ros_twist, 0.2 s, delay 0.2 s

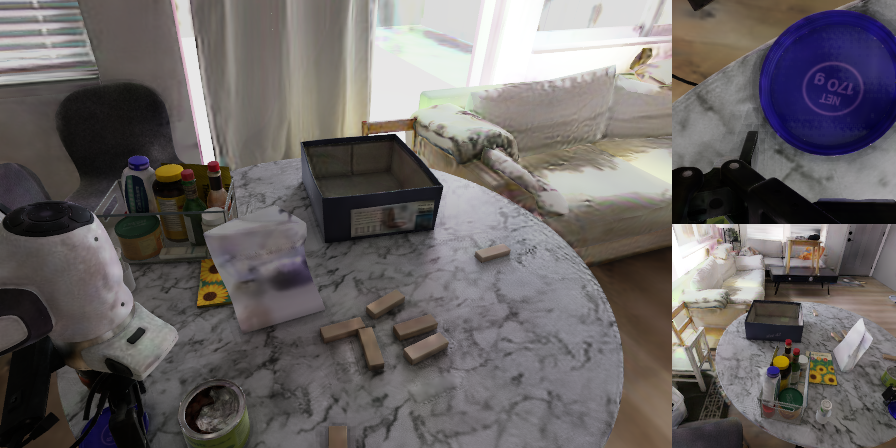R 349 -106 8, -1 0 -100, 50 86 -1, 88. Camera 242 -517 571, 67 48 -57, 59 -81 1

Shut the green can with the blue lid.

twist: {linear: {x: -0.024, y: 0.016, z: -0.005}, angular: {x: 0.00, y: 0.00, z: 0.00}}
gripper: {position: 0.088}
